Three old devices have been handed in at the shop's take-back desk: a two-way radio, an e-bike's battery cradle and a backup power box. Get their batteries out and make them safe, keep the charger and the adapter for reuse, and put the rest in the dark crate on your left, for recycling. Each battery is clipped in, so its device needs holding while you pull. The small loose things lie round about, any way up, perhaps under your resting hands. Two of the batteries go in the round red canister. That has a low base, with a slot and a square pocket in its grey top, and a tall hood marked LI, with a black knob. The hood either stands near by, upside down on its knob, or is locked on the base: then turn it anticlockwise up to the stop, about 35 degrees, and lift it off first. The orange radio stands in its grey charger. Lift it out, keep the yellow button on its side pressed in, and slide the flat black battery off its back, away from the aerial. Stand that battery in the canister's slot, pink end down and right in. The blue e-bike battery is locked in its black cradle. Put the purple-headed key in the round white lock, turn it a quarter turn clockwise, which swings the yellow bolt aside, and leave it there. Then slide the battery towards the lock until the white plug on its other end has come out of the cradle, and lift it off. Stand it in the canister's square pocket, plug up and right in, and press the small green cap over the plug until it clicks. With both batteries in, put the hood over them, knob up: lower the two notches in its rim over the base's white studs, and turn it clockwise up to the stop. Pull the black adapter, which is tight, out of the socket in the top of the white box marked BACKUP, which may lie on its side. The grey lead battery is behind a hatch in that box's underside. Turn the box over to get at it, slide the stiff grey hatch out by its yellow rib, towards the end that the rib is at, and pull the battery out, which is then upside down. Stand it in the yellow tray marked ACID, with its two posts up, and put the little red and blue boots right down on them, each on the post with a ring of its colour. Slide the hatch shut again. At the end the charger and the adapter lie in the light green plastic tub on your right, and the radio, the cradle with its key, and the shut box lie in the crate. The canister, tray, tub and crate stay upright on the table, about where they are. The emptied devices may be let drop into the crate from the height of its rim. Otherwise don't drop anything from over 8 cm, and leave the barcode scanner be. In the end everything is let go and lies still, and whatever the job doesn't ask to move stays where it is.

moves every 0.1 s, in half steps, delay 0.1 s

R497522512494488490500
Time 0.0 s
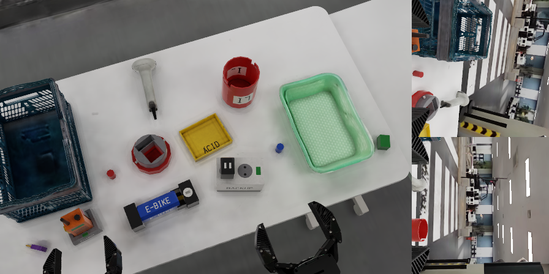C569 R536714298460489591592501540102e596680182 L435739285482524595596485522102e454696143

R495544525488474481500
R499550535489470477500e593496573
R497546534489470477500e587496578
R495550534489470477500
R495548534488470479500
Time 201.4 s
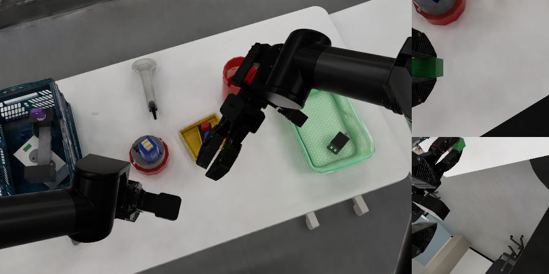C569 R499718313447544427528428436048e580641309 L455774306502600506479507402025e414647261

R490520490480522489500 L477570493487498505490e511568498
R493518492484516490500 L485554493491498502490e502560492
R491518492482518490500 L499540496
R486522491478524487500 L503530503
R486526487476526487500 L504524501
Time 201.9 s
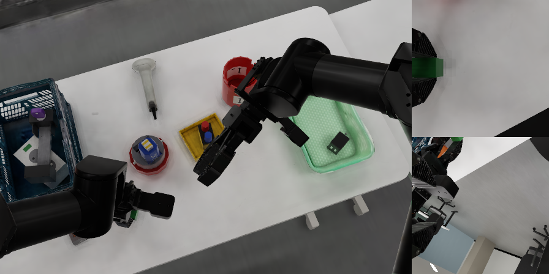C569 R496722311438536431510416447048e579645309 L451787305500600500481500402025e416658261

R486524487476526487500 L502518500
R486522489474526486500 L502508500500502500514e494520490
R488522491474526486500 L502504498500502500514e490516490
R491518494482520490500 L505486497500498498512
R497514495489512494500 L504472499500500500506
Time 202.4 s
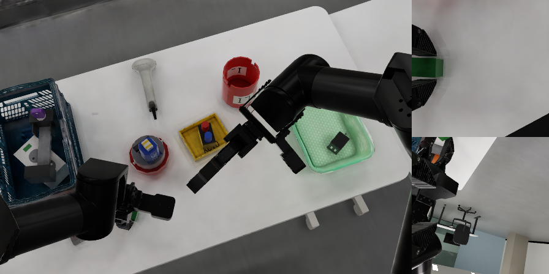C569 R492727308427530438490407466048e580649309 L451788305500600500480500402036e416661260

R498508500493508496500 L501466504
R498506500493508496500 L503472503
R498506500495506497500 L502478500e485496493
R500506500497504497500 L502482500e486500491
R500506500497506497500 L504484499
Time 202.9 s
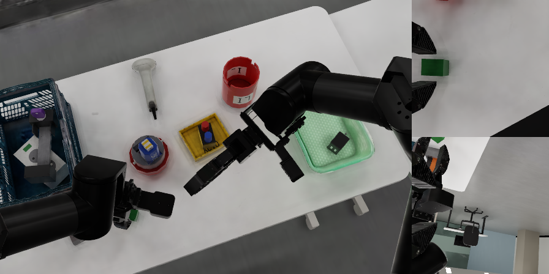C569 R491728307425529441486405472048e580651309 L451782305500600500480500402038e413658259

R500506500497506497500 L504484499
R500504498497504497500 L502482502
L502488502
L502494500
hold
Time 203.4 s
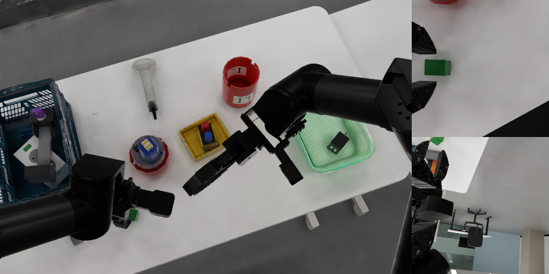C569 R491729307424529442484405474048e581652309 L451780305500600500480500402038e411656258

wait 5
R495508497491508496500 L488472497
R489514494483518492500 L477444493
R491518494483518492500 L472438496
R493518492483516492500 L472442490
R491520494484516490500 L464442486
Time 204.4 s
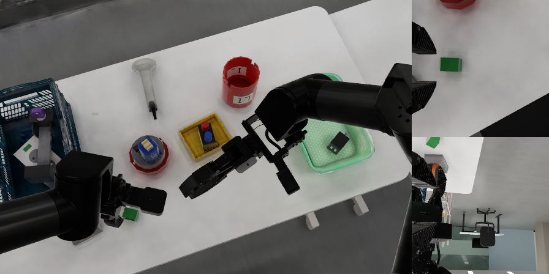C569 R488731306418526449477404488048e582654308 L446768304500600500480500402038e406648255

R493520496484516490500 L464446486
R491518496484516490500 L464448486
R491520494484518490500 L459448483
R491520494483518492500 L458452487e464472457
R491520494483518492500 L454456484e463478453
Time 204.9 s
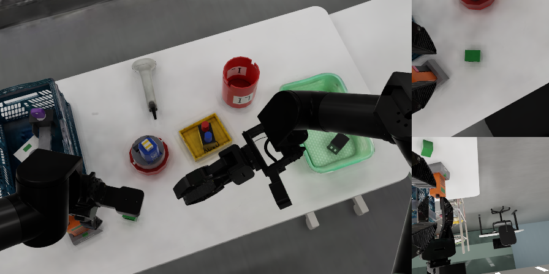C569 R485736305413526458468405507048e583657307 L436755300500600500480500402038e397638246

R489522494484518490500 L453456482
R491520494483516492500 L452460486
R491520494483516492500 L445472482
R489522496484518490500 L435482478
R491520494484516490500 L438486476
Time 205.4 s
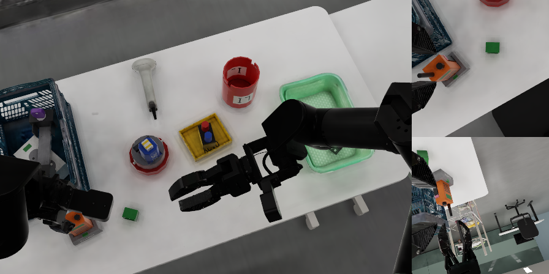C569 R482741304409528469464411526048e586661305 L422746296500600500480500402038e390633236

R490522492480518489500e517520487 L466494487
R485526495478524489500e519522486 L491500496
R481526492476526489500
R482526490474524488500
R484528490474526488500
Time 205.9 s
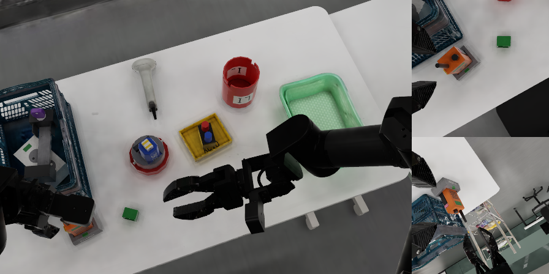C569 R478747303407532481463423551048e589664303 L418745294500600500480500402038e387632231

R486532491476526487500
R484532490474524486500
R483532492474524486500
R481532494476524487500
R477532493476524489500
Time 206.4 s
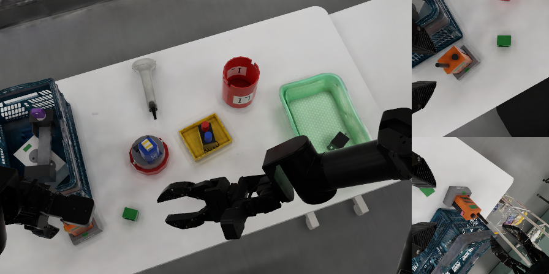C569 R474755303409541496470441575048e589668302 L418745294500600500480500402038e387632231

R476532497476524489500e493524494
R476532497474524488500e491526494
R476530499474526488500
R474532498476524489500
R474532498478524489500
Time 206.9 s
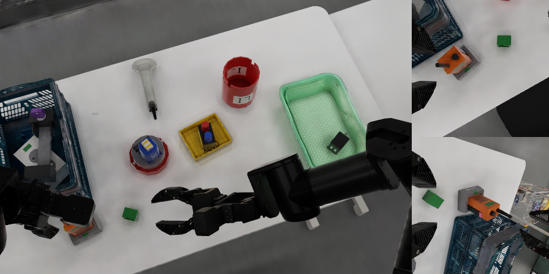C569 R469764303414551506484464592048e586673301 L418745294500600500480500402038e387632231

R475532501476526487500
R475532501476526487500
R473530500476524489500
R477530501478522489500
R482524506484520490500
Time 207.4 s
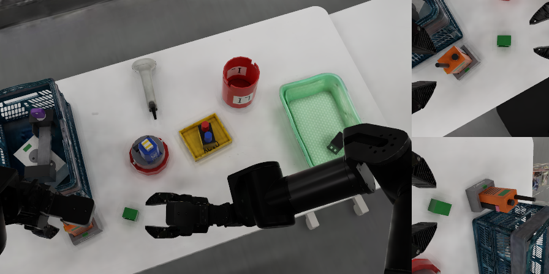C569 R464773303423563511503486599048e579677301 L418745294500600500480500402038e387632231

R485518505487516493500
R489510504493508496500
R493510505495508497500
R493512505493510496500e491514494
R489514502493510496500
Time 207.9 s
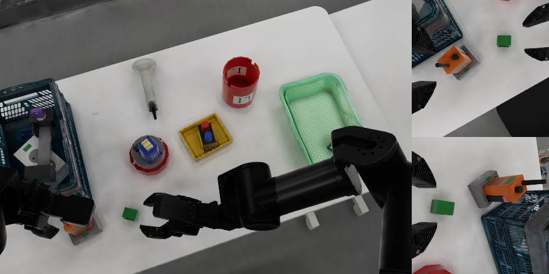C569 R462776303427567513513495599048e575680301 L418745294500600500480500402038e387632231

R489512504491510494500
R489512504491508494500
R490508506495506497500
R497504503
hold
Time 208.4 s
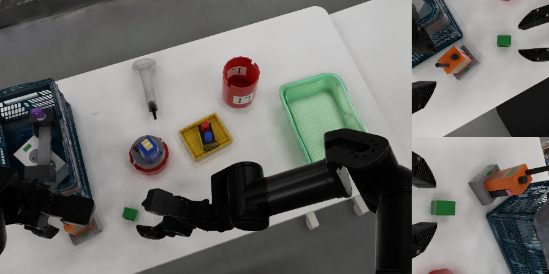C569 R461779303430571513519501598048e572682300 L418745294500600500480500402038e387632231

hold
hold
R484514509502504500500
R473524513502508500500
R471528512502508500500
R479520510500506500500
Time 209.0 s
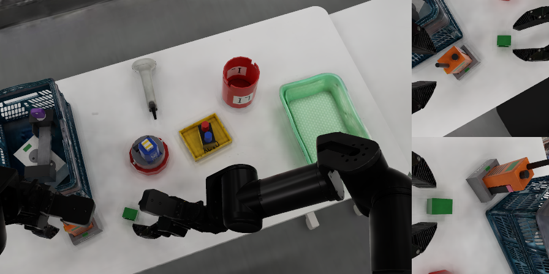C569 R457782305431570517523500597048e569684299 L418745294500600500480500402038e387632231

R484516509
R486514507
R487512505
R487512503
R487510503
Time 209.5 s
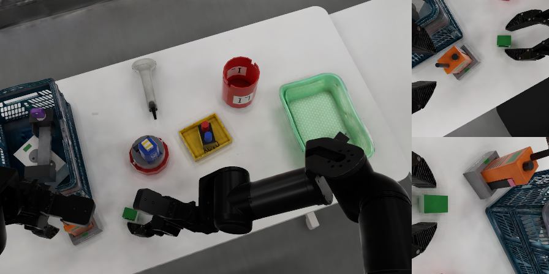C569 R453786306431571517524500597048e564687297 L418745294500600500480500402038e387632231

R489510504
R489510504
R491506502
R496502501502500500460
R498500502502500500460
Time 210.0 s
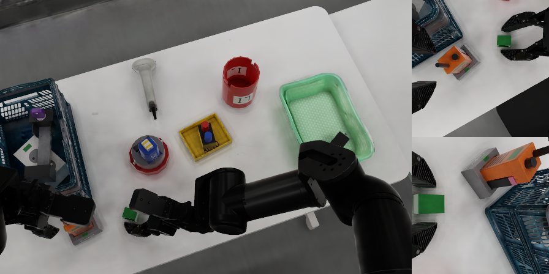C569 R452788307431571518524500597039e562689297 L418745294500600500480500402038e387632231

R498500500500500500461
R498500500500500500475
R498500500500500500475
R500500500500500500475
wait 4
R500468500
R500436500
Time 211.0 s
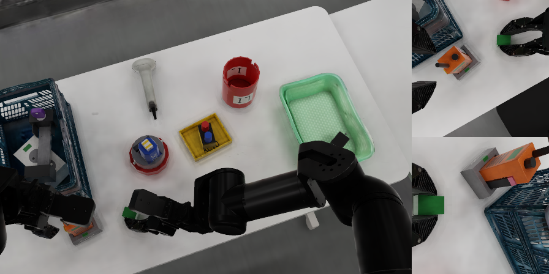C569 R452787306432571517525500597025e563687298 L418745294500600500480500402038e387632231

R500410508502504502490
R506406510502510502490
R519402514500520502490
R526396520500528502490
R525406544502532502490e543486499
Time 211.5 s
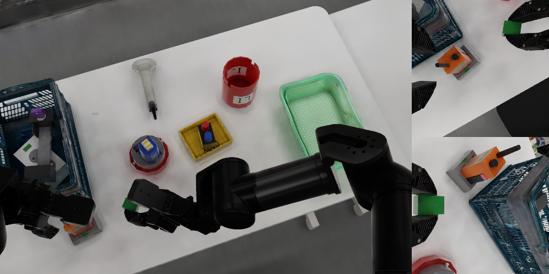C569 R457765310435571528539500592025e571680301 L418745294500600500480500402038e387632231

R519420563502534502490e529494496
R513448574500530502490
R505468571500524502490
R507480573500522500490
R500486576502520500490
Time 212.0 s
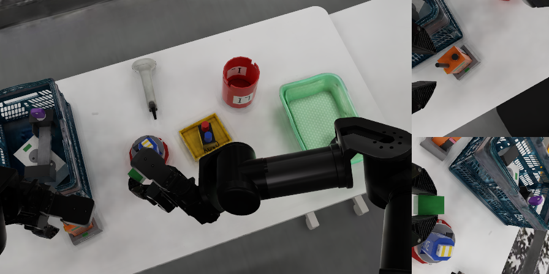C569 R460753326444571542560500580025e575677302 L418745294500600500480500402038e387632231

R495490579502518500490
R497496573500518500490
R498496549502512502490e488508497
R496498538502508502490e491510496
R497504532500506500490
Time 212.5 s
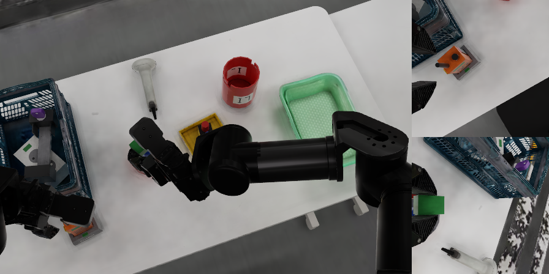C569 R460752341449570549570500572025e571678303 L418745294500600500480500402038e387632231

R497502534500506500490
R498502528500506500490
R497498524
R496498520500504500490
R496496520
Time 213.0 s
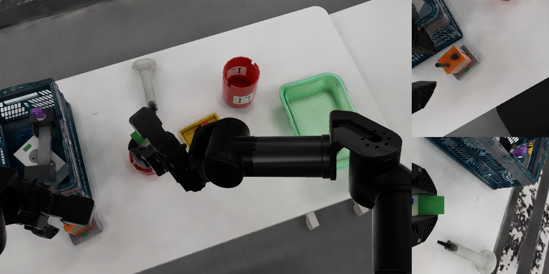C569 R459753347451571551573500569025e569678303 L418745294500600500480500402038e387632231

R496498518500504500490
R498498518
R497498516502504500490
R497496512
R497494505
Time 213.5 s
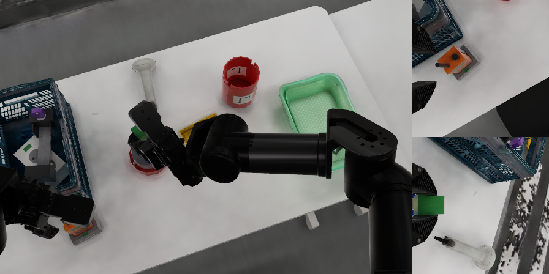C569 R459754350453571553575500567025e567678303 L418745294500600500480500402038e387632231

R499496504
R499496504
R500496502
R500496502
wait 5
R508502491
R514504483
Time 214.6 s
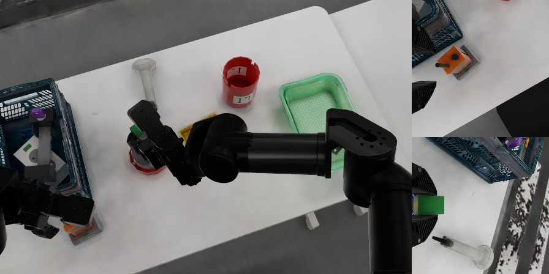C569 R459753350453570554575500566025e568678303 L418745294500600500480500402038e387632231

R517508477498498500490
R513510478
R509508486
R507510485
R511514486
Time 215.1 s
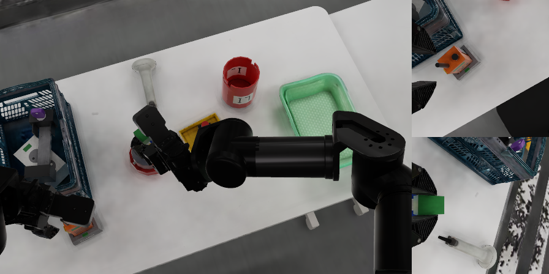C569 R462753347452570553574500567025e571679302 L418745294500600500480500402038e387632231

R511518486
R511518486
R506512489
R504510493
R503506495
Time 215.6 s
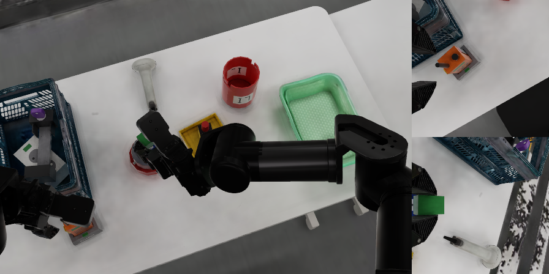C569 R463755345452570553574500567025e572679301 L418745294500600500480500402038e387632231

R503506495
R503506495
R503508497
R503506497
hold
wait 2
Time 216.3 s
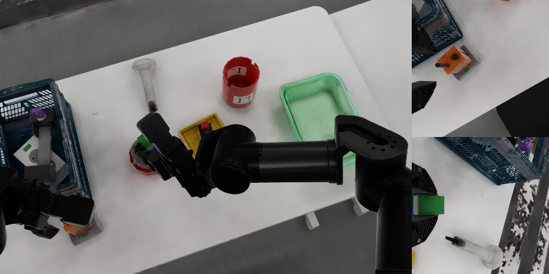C569 R463756344452571553574500567025e572680301 L418745294500600500480500402038e387632231

hold
R500502500498500502490
R500504500
R502506502
R500506502
R500506500
R498506498
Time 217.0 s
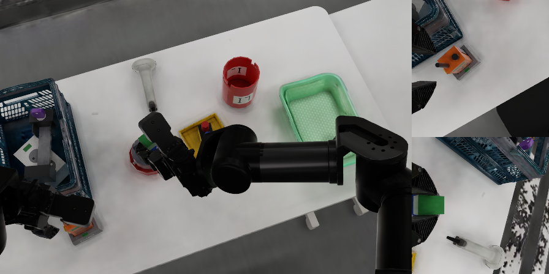C569 R464757345452571552574501567025e572680301 L418745294500600500480500402038e387632231

R497508497
R496512499
R497512497
R501512494
R502512492
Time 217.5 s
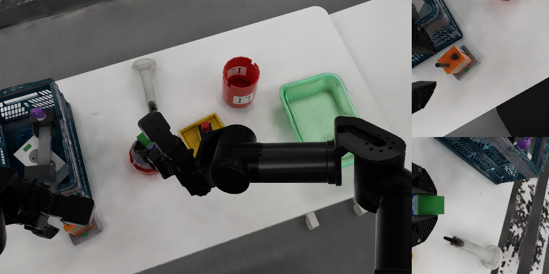C569 R463757346452570553575501567025e572680301 L418745294500600500480500402038e387632231

R504512491
R504512491
R504512491
R504512491
R504512491
R504512493
R504512491
R504512491
R504512491
R504512491
R502494492
R501476494
R492476507
R483480521
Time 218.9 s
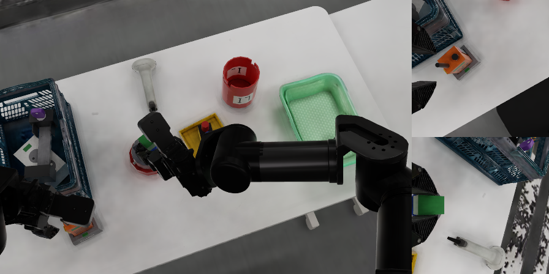C569 R463755345452571552574501567025e572679301 L418745294500600500480500402038e387632231

R482492519
R484492515
R487494514502500500490
R485494513
R485494513
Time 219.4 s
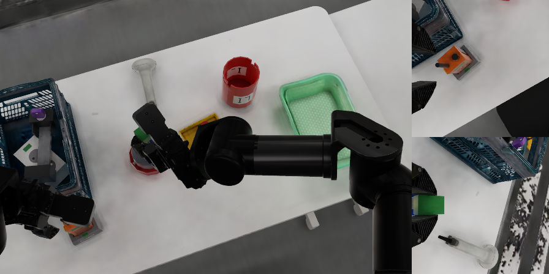C569 R460754349453571553575500567025e569679302 L418745294500600500480500402038e387632231

R487494514
R492494509
R493494503
R494494501
R494494501
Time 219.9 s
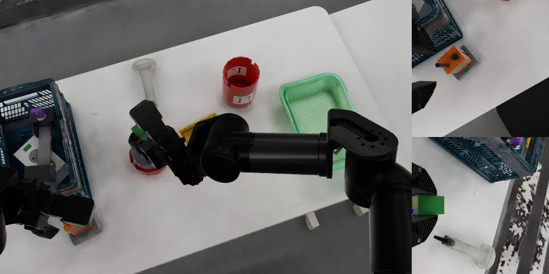C569 R460754350453571553575500567025e567678303 L418745294500600500480500402038e387632231

R494494501
R496496501
hold
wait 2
R508500490
R514502481
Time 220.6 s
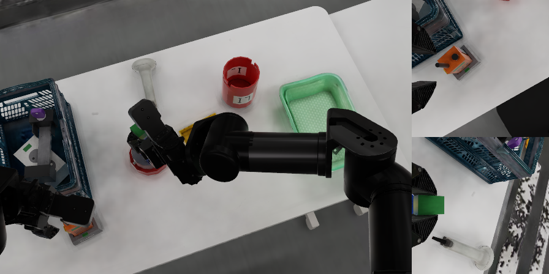C569 R459753350452570553574501567025e568678303 L418745294500600500480500402038e387632231

R519504478
R517506479
R513506486
R511510488
R510512490
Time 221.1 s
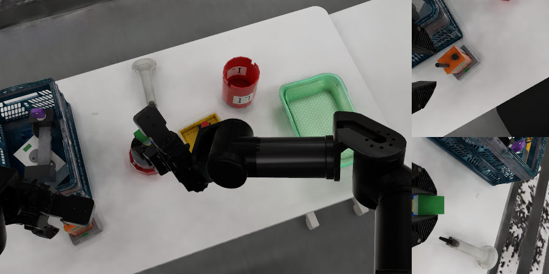C569 R462753346452570553574501567025e571679302 L418745294500600500480500402038e387632231

R513514488
R513514488
R510512490
R506508493
R505506497
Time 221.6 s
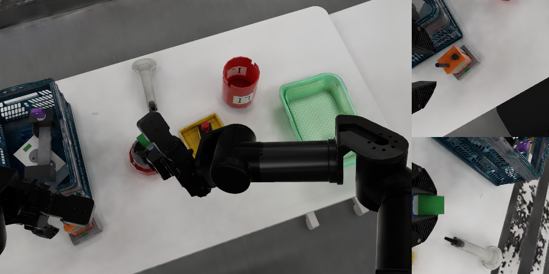C569 R463755344452570552574501567025e572680301 L418745294500600500480500402038e387632231

R504504499
R505504497
R504504499
R502504498
hold
hold
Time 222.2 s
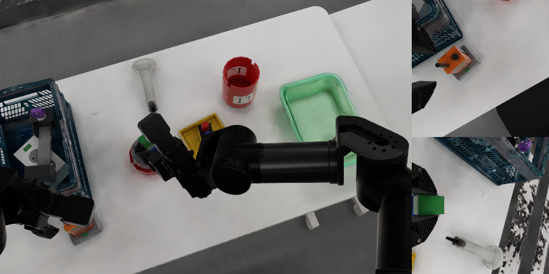C569 R464756344452570553574501567025e573680301 L418745294500600500480500402038e387632231

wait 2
R502502500502500500490
hold
R500506498
R498504500
R498506500
R498506500
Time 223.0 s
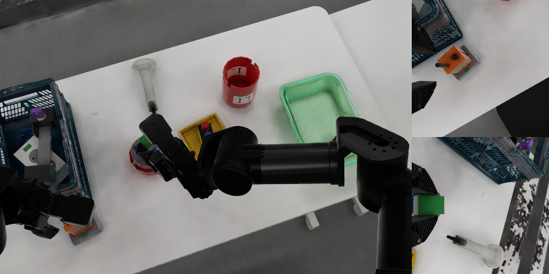C569 R464757344452570553575500567025e573680301 L418745294500600500480500402038e387632231

R496508499
R496510501
R496510499
R500510498
R503510495
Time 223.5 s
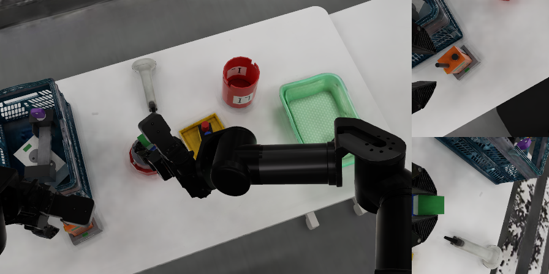C569 R463757345452569554575500567025e572680301 L418745294500600500480500402038e387632231

R503512495
R503512495
R503512495
R503512495
R503512495
R503512495
R503512495
R503512495
R503512495
R503512495
R503492495
R503474497
R492474509
R483480523
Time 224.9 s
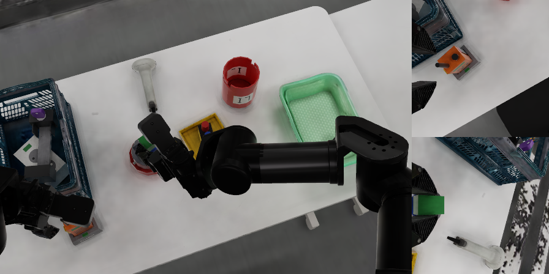C569 R463754345452570553574500567025e572680301 L418745294500600500480500402038e387632231

R483494521
R486494517
R486494515
R486494515
R486494515
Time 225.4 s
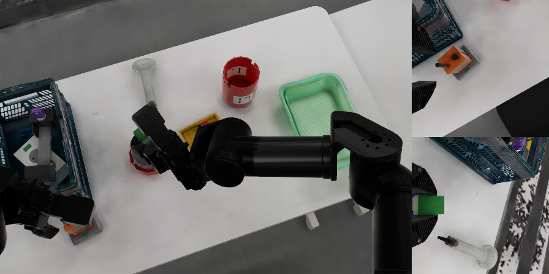C569 R460754349452570553574500567025e569679302 L418745294500600500480500402038e387632231

R488494516500500500490
R492494510
R494492507
R496494501
R496494501
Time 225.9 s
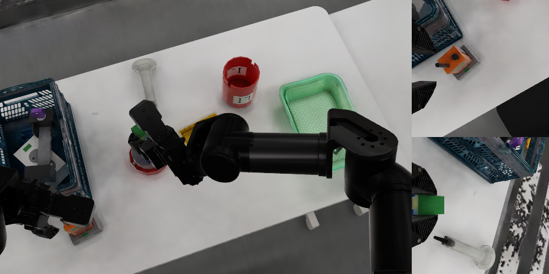C569 R459754350453571553574500567025e567678303 L418745294500600500480500402038e387632231

R496494501
R496494501
R496496501
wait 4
R508500491
R514500483
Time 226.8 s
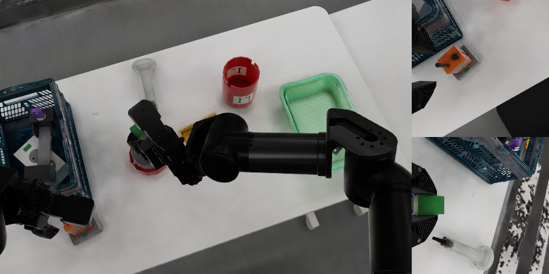C569 R459753350452570553574500567025e568678303 L418745294500600500480500402038e387632231

R517504477500502500490
R515508479
R510508484
R511510488
R511514488
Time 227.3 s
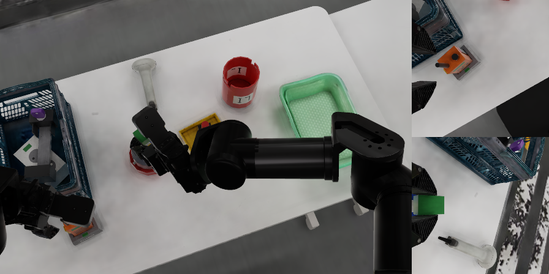C569 R461753347452570554575500566025e571679302 L418745294500600500480500402038e387632231

R514518485
R514516485
R510512490
R505508495
R505508497
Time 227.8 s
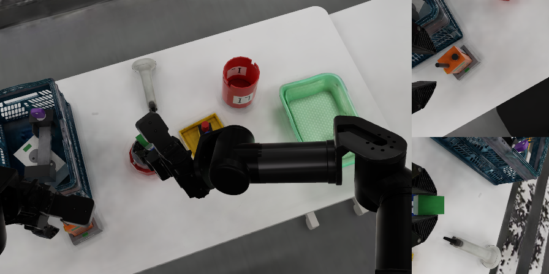C569 R463754345452570554575500566025e572680301 L418745294500600500480500402038e387632231

R505508497
R505508497
R505506497
R504504499
R502504498
hold
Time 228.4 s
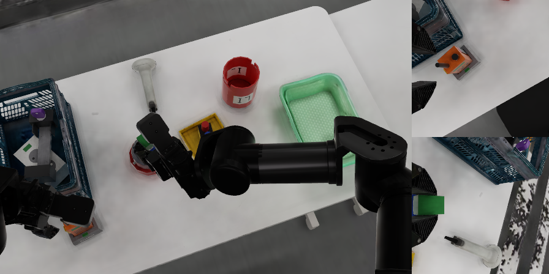C569 R463755344453570554575500566025e572680301 L418745294500600500480500402038e387632231

hold
hold
hold
R500500500500502500490
hold
R498504500
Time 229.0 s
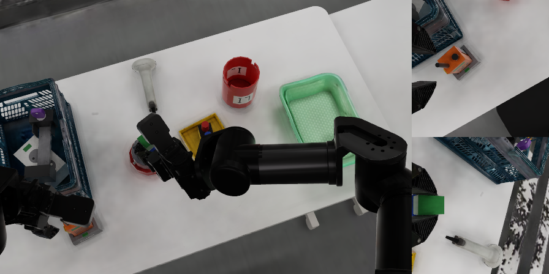C569 R464756344453570554575500566025e572680301 L418745294500600500480500402038e387632231

R498504500
R498506500
R500506500
R500510500
R502512502
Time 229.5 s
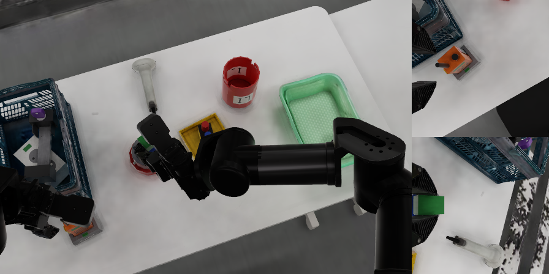C569 R463757344453570554576500566025e572681301 L418745294500600500480500402038e387632231

R500508500
R502506498
R503506497
R503506497
R503506497
R503506497
R503506497
R502506498
R502506498
R502506498
R502506498
R502506498
R503506497
R502488498
R500470500
R491472512
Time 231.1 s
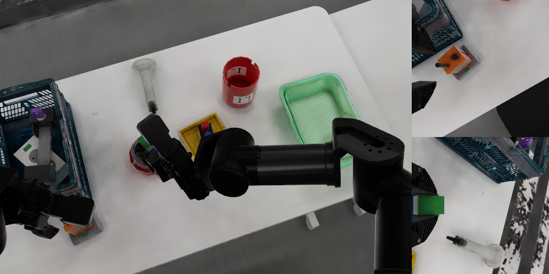C569 R464756343454571553575500566025e571681301 L418745294500600500480500402038e387632231

R482476527
R482486527
R483486521502498502490
R485486521
R485486521
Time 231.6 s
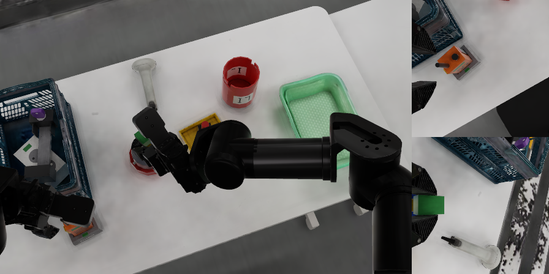C569 R461755347453571553575500566025e569679302 L418745294500600500480500402038e387632231

R485486521
R486486519
R491486514
R492486509
R492486507
